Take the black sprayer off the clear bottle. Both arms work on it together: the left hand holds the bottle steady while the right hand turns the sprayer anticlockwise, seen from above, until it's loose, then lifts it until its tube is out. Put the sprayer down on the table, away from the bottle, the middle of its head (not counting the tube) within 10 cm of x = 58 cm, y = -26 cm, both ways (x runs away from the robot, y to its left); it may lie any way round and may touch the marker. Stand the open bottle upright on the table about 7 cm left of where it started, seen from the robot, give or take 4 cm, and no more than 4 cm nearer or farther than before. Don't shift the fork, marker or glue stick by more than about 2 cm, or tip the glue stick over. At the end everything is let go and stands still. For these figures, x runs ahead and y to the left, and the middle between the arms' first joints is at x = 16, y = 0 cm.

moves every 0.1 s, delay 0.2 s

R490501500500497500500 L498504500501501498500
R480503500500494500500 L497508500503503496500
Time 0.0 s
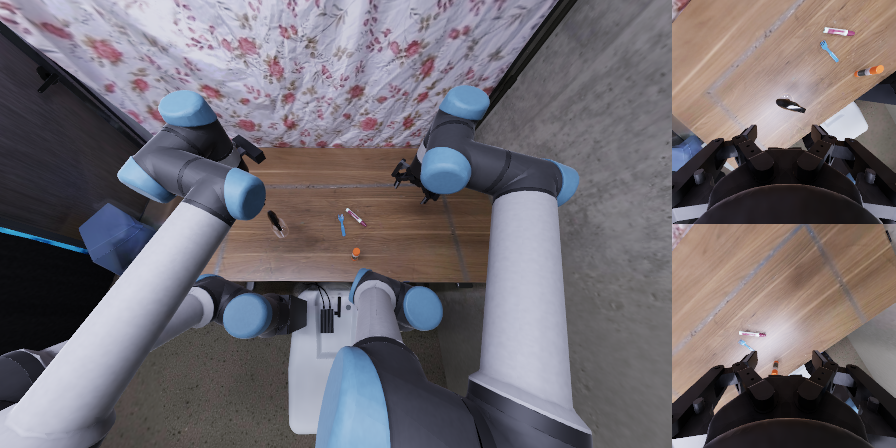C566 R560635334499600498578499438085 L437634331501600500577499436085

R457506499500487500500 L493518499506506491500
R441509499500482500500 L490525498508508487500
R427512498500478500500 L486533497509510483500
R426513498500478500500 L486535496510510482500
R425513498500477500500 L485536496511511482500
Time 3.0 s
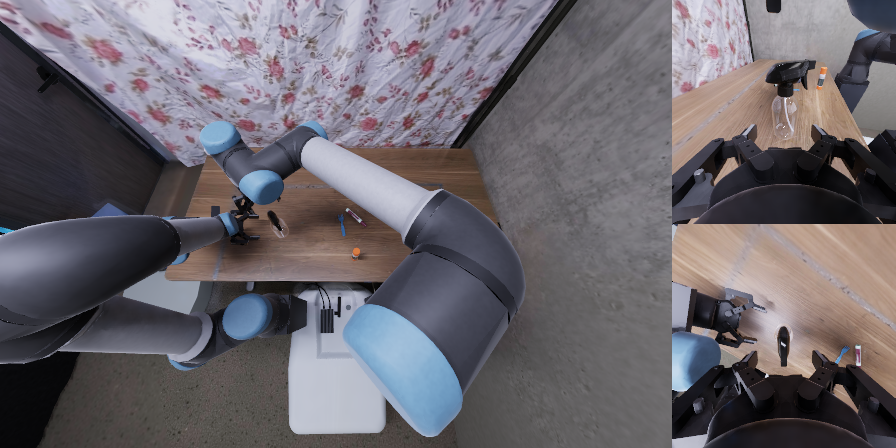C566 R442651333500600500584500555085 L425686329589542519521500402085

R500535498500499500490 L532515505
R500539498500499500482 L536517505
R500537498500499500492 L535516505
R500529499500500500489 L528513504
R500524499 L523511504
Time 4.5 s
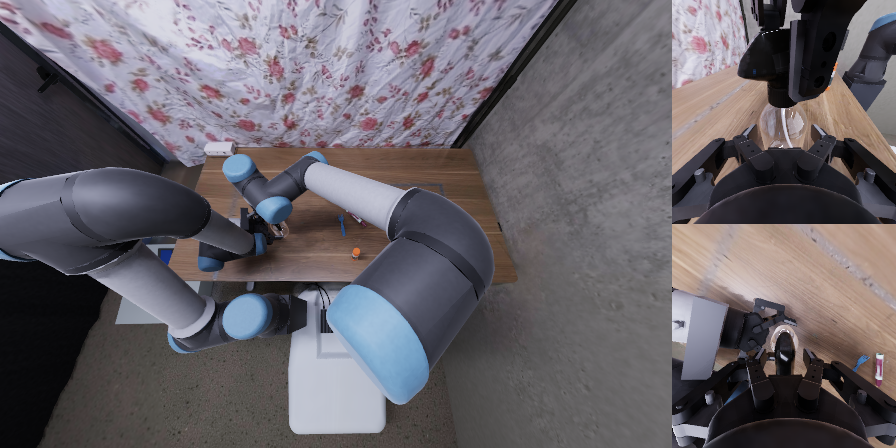C566 R442673332501600500583499556052 L446695333589542519521500402076

R500499502500501501471 L500500500500500500477
R500499502500500501486 L500500500500500500487
R500499502500500500486 L500500500500500500487
R500499502500500500486 L500500500500500500488
R500499502
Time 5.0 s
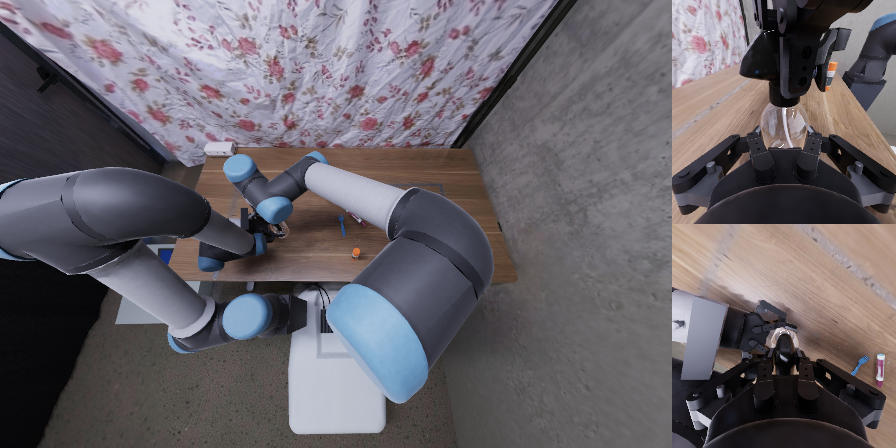C566 R442674332500600500583500556029 L446695333589542519521500402056

hold
R501499502
R501499502
R500498502500494500490
R500497501500488500490
R501497501500476500490
R501497502501468500490
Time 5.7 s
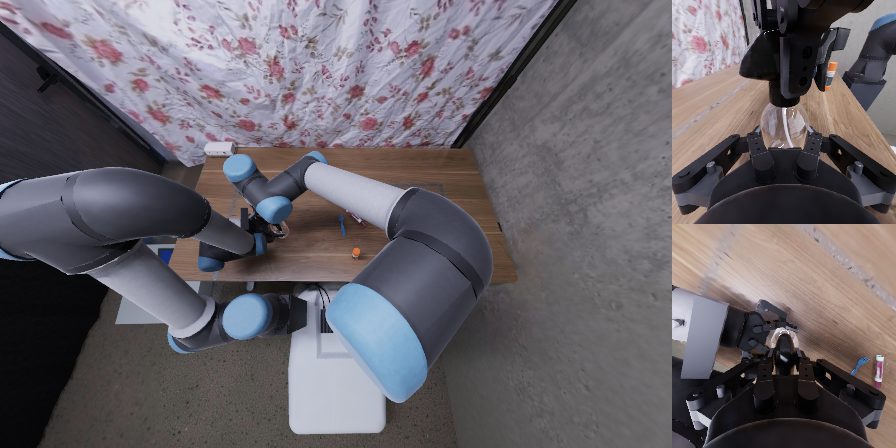C566 R442673332500600500580500559029 L446695333589542519521500402056

R500497502501456501490
R500497501500450501490
R500496501500444501490
R501496501500442500490
R500494502501440500490
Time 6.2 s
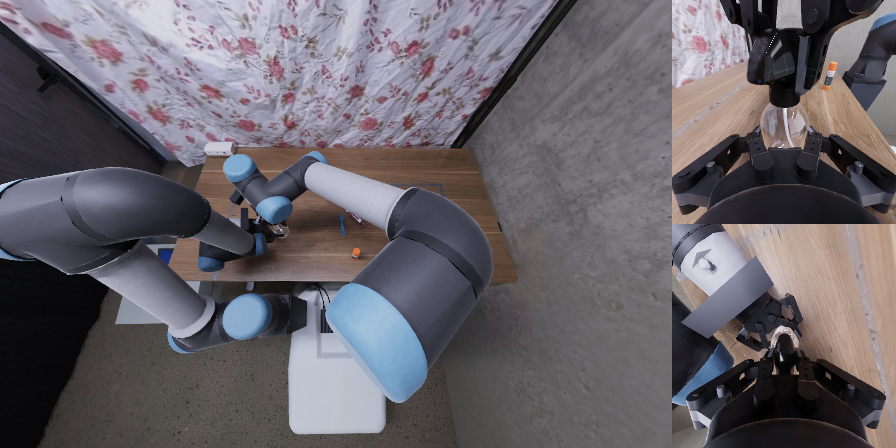C566 R442673332500600500531500595029 L446695333589542519521500402056

R500492502500440500490
R500491501500442501490
R500491501500444501490
R500489501501453501490
R500487501501460500490
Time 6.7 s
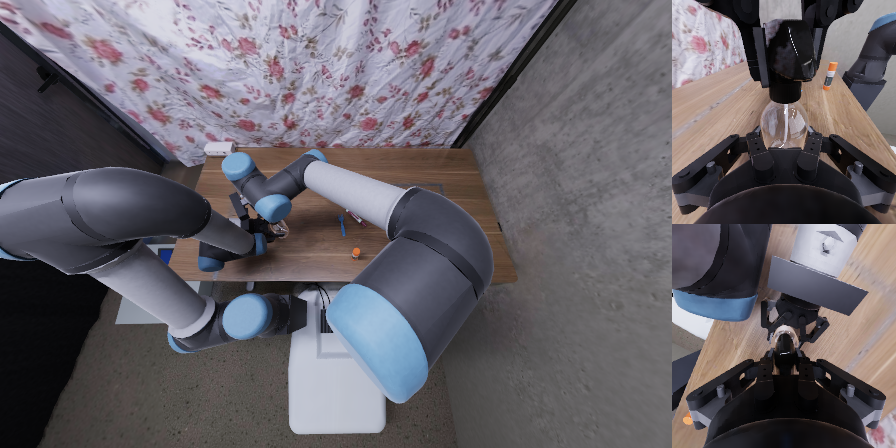C566 R442672332501600499442501581029 L446695333589542519521500402056

R500476501501475500490
R500466501500484500490
R500453501500495501490
R499447501
R499443499
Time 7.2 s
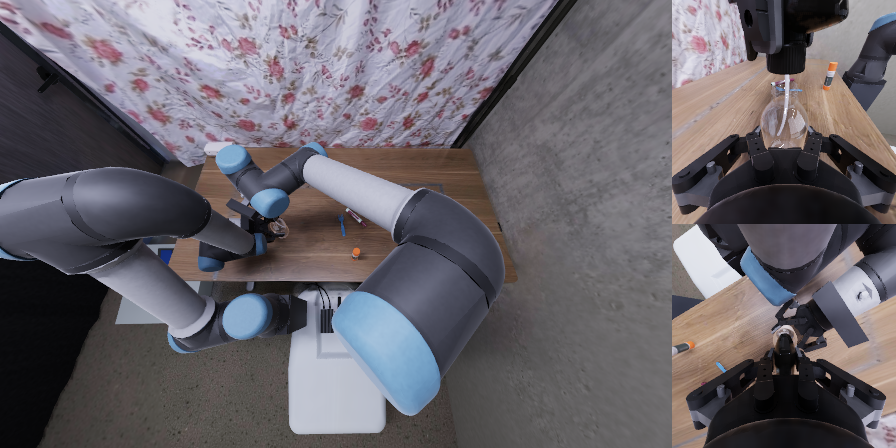C566 R442664332501600499411501545029 L446695333589542519521500402056

R498443497
R497448494
R496453494
R497466495
R498474497
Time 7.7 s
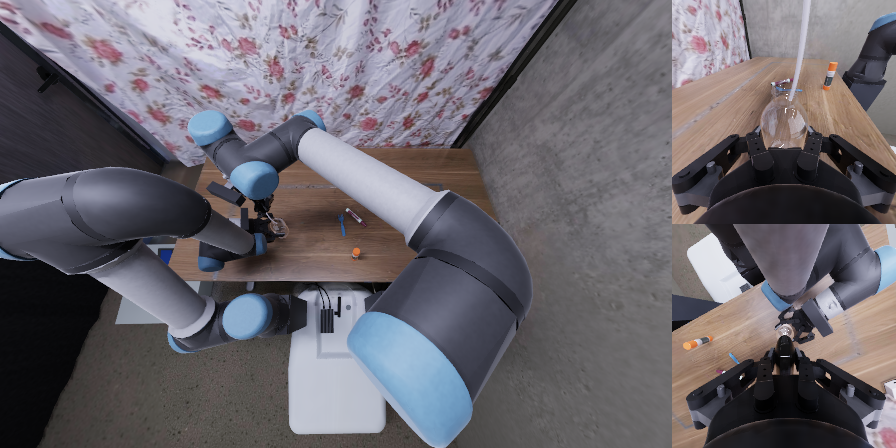C566 R441642330501600499410501544029 L446695333589542519521500402056

R500486499
R500490500
R500494500
R500494500
R500495500
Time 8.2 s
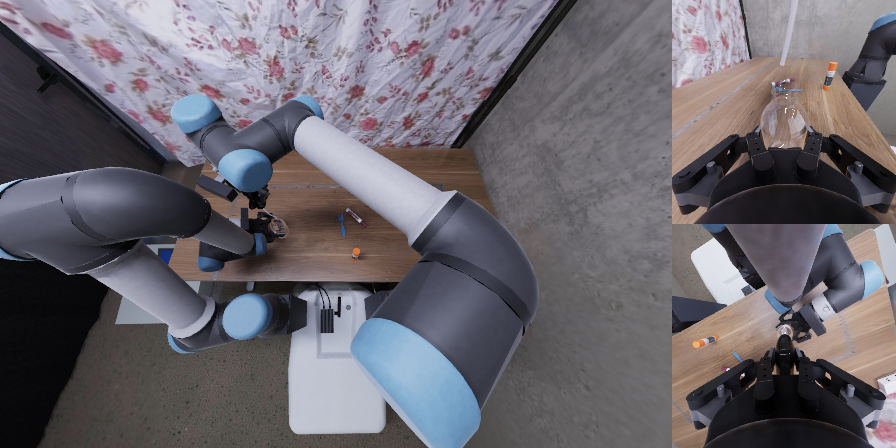C566 R440635329501600499410501544029 L446695333589542519521500402056

R500495500
R500496500
R500497500
hold
hold
hold
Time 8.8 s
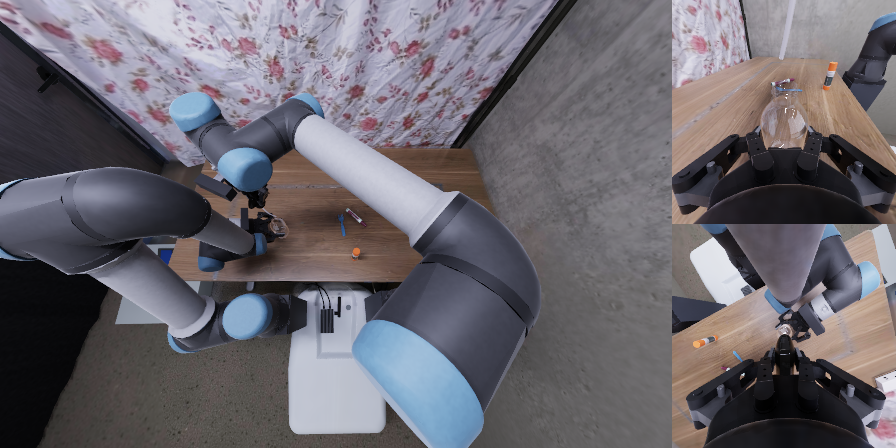C566 R440634329500600500410500544029 L446695333589542519521500402056

hold
R511501502501502498490
R522502504502504496490
R544505508504508492490 L500499500
R559507510505510489490 L499498500
R571514511506513486490 L497496500
R571520511506513486490 L496495500
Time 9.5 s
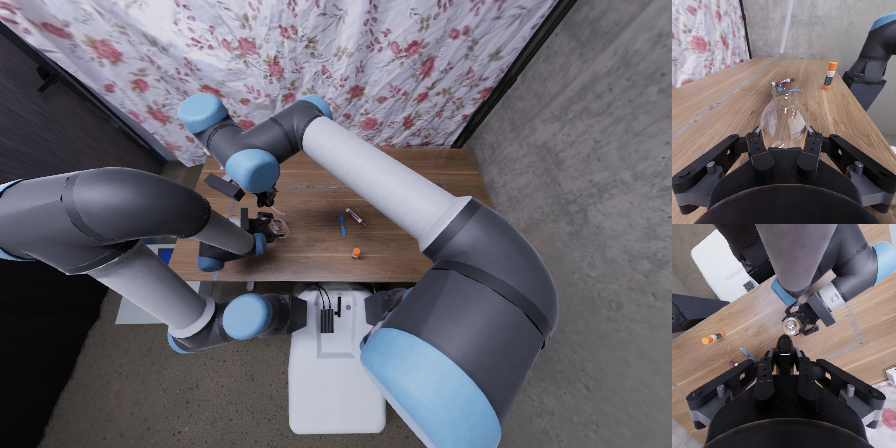C566 R450635331506600503413504550029 L446695333589542519521500402056

R570528511507514486490 L494495501
R569532512507513486490 L492495501
R569535512507513486490 L489496501
R569535511506513486490 L488497501
R569535511506514486490 L486498501
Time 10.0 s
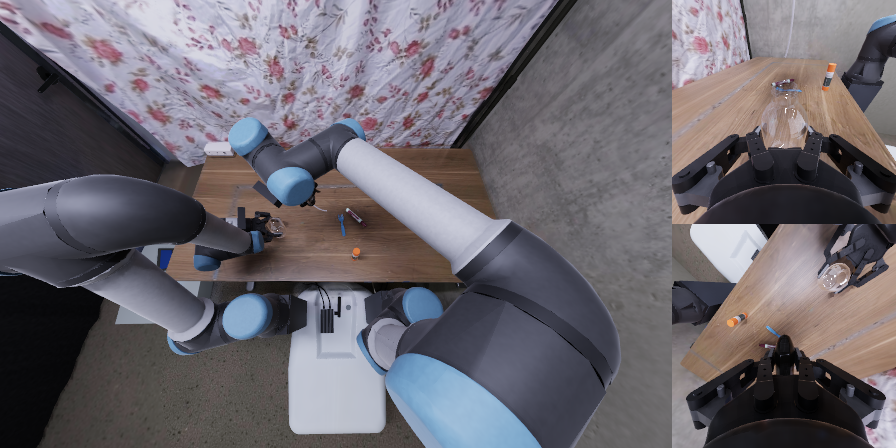C566 R481645336529595510427515567029 L443693332589542519521499402056

R569534511506514486490 L486498501
R569534511507514486490 L485498501
R569534510507513486490 L485499501
R568534510507513486490 L485499501
R568535510506513486490 L485499501
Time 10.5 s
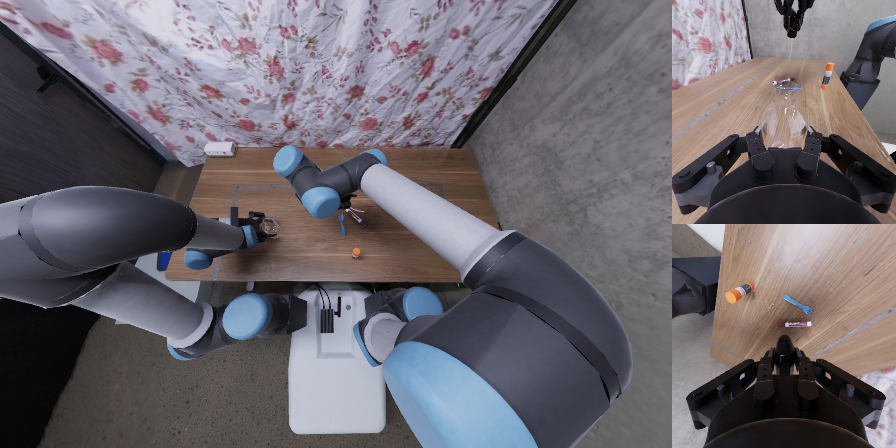C566 R512660341551585511448521583029 L437693332589542519521499402056

R568535509506514486490 L487499501
R569536509506514486490 L488500501
R565537508505513487490 L491501501
R562539508504511488490 L493502501
R550542506502507493490 L495503501
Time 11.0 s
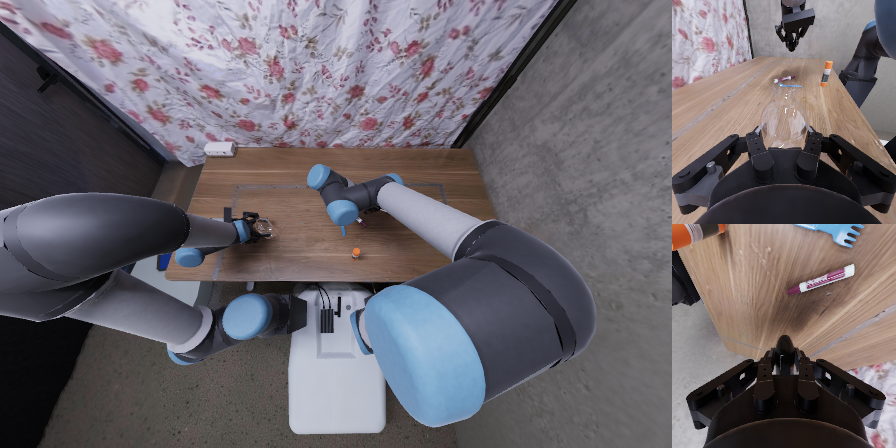C566 R543674346570571507471519594029 L431693332589542519521499402056

R541545504501504496490 L496503501
R530545502 L497503501
R526544501 L497503501
R518535500 L498502501
R512528499 L498502501
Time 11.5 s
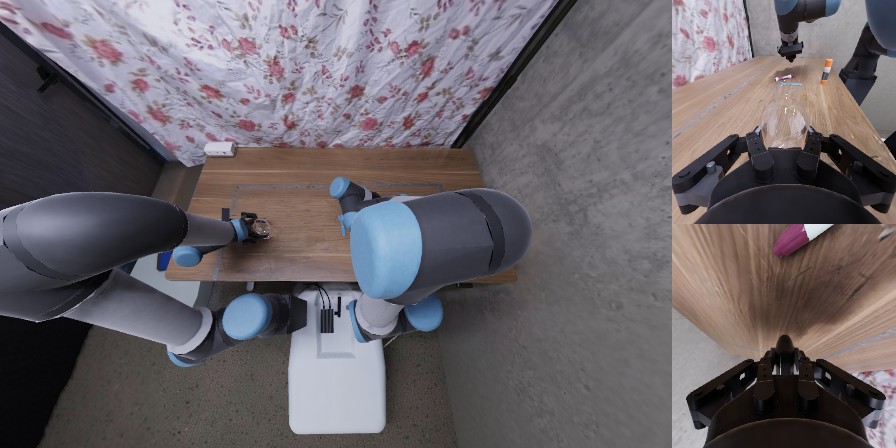C566 R562692350576565504481517597029 L429694332589542519521500402056

R506517498
R504513497
R503507497
R503505497
R502503497
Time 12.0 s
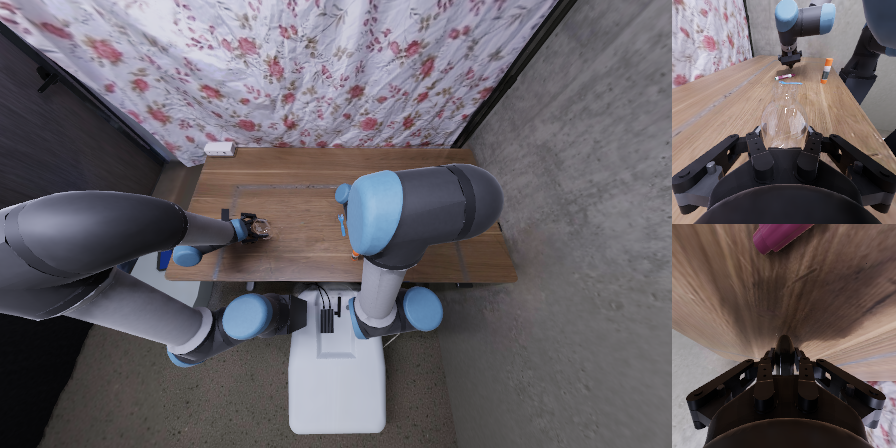C566 R566701351576565504481517597029 L428695332589542519521500402056

R502503497
R502503497
R501502498
R500501499
hold
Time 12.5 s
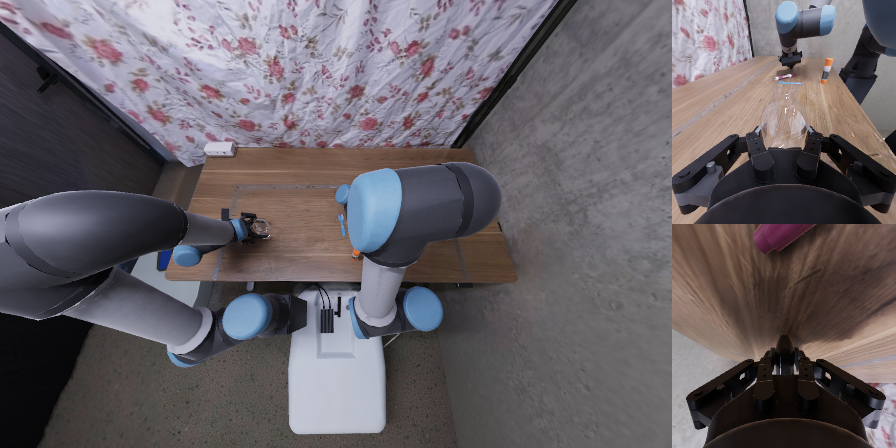C566 R567702350576564503481518596029 L428695332589542519521500402056

R500501499500500500540 L500500501500500500529
R500500499500500500540 L500500501500500500529
R500500500500500500540 L500500500500500500529
R500500500500500500540 L500500500500500500518
R500500501500500500533 L500500500500500500505
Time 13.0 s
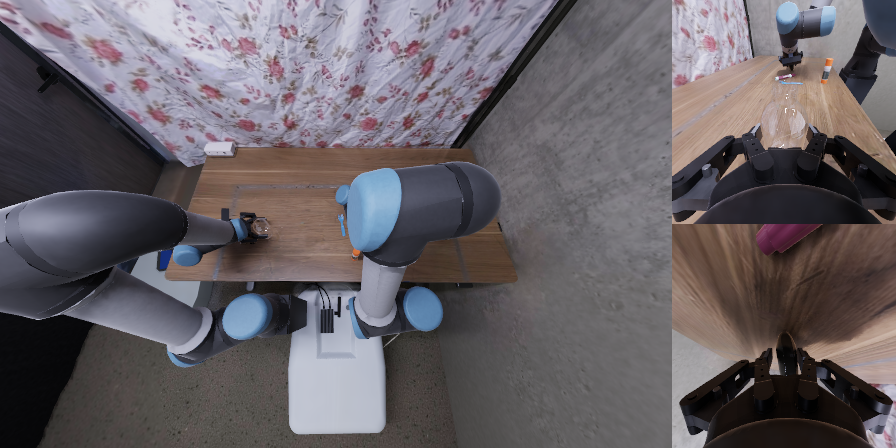C566 R567702350577564503481519596046 L428695332589542519521500402073

R500500501500500500521
R500500501500500500509
hold
hold
hold
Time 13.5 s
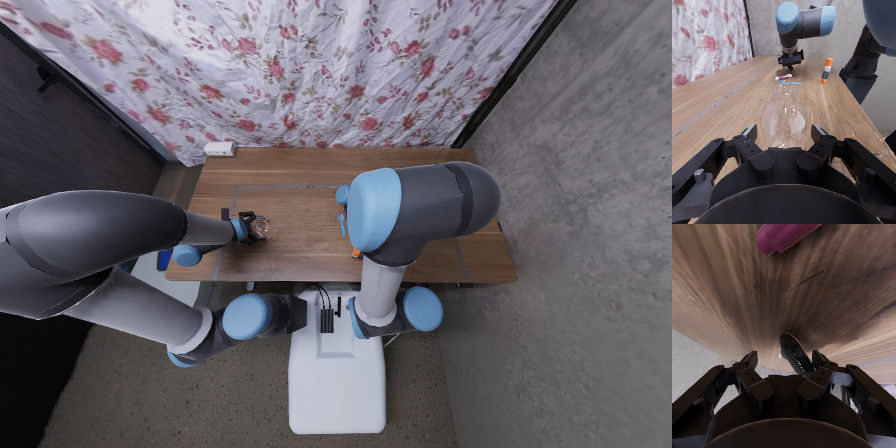C566 R567702350577564503481519596084 L428695332589542519521500402085

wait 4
R495499500 L496497499
R491498500 L493495498
R481497499 L485490497
R475496499 L479488496
R471490499 L474485496
R472484500 L473484495
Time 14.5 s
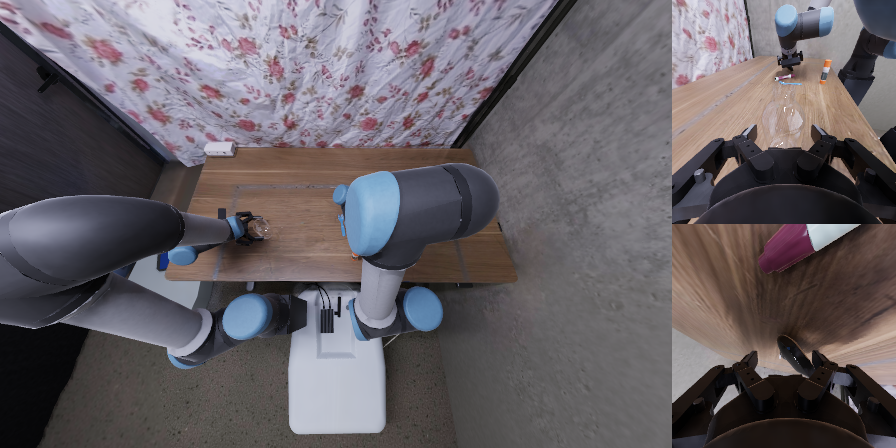C566 R563702349577564502481519596084 L425693331589542519521499402085

R473473500 L472483495
R473467500 L471482494
R479469500 L477486496
R484477500 L482489497
R492488500 L491494499
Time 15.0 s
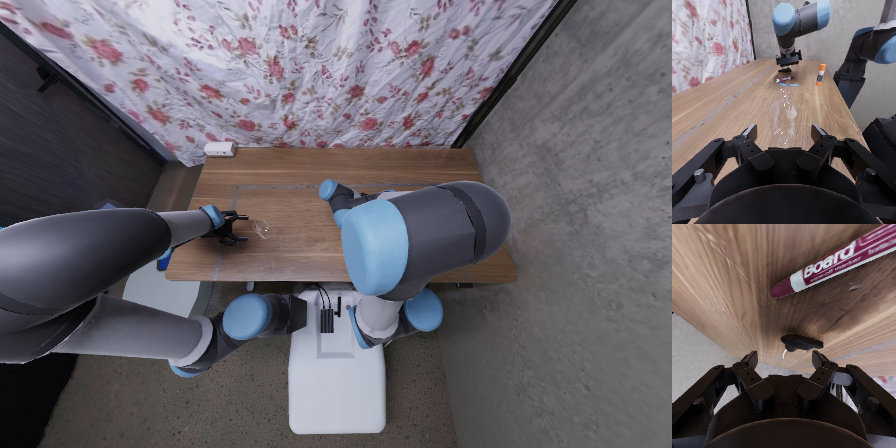C566 R551693349577564502481519596084 L413686328589542519521499402085

R495494500 L495496500
R498498500 L500499500
R498498500
R499498499
R499498499
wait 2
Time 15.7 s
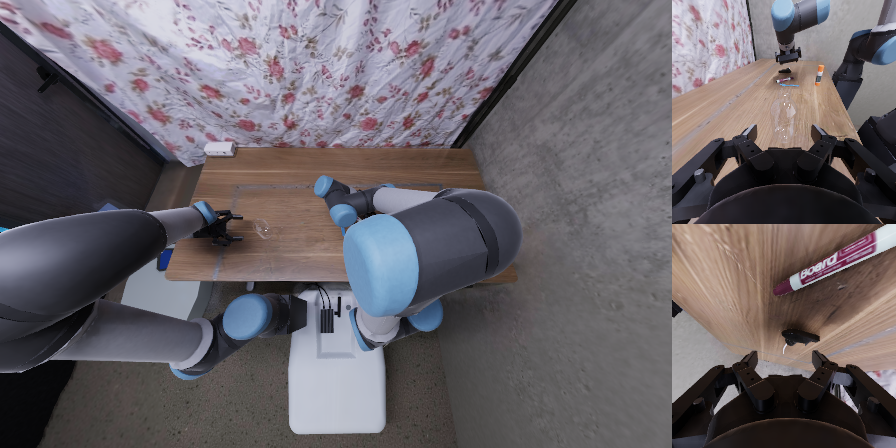C566 R548689349577564502481519596084 L410684328589542519521500402085

hold
hold
hold
hold
hold
